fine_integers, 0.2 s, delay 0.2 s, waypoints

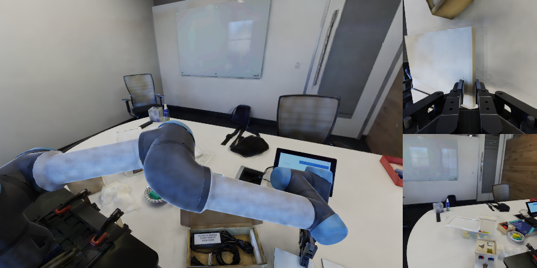R 693 431 43, 3 -54 -84, -4 84 -54, 16. Camera 541 34 664, -42 78 -46, 88 47 -3
69272,43118,4292,-737,29985,-8787,1560

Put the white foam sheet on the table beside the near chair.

68893,42990,3514,-748,29990,-8980,19
